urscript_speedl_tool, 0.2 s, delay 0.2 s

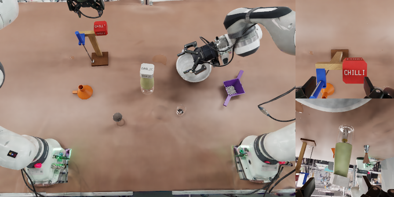R 153 839 470, -89 41 -22, 30 14 -94, 85. L -271 730 663, -2 100 0, 100 2 6, 85. Camera 1055, -1 94 33, 100 1 0

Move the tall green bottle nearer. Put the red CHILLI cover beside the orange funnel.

speedl(in_tool([0.025, 0.022, 0.102, 0.18, -0.16, 0.20]), a=5) # right
rq_move(1) # right
speedl(in_tool([-0.012, 0.041, 0.018, -0.04, 0.02, -0.01]), a=5) # left
rq_move(0) # left
